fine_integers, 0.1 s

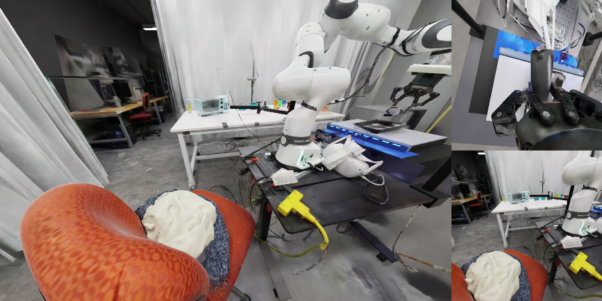R 550 1 213, -23 11 -97, -31 93 18, 45. Camera -407 -482 373, 14 87 -47, 98 -18 -5
54985,86,21270,4952,-28848,-2209,4504

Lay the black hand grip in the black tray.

59312,6628,18827,5969,-29067,-3797,518
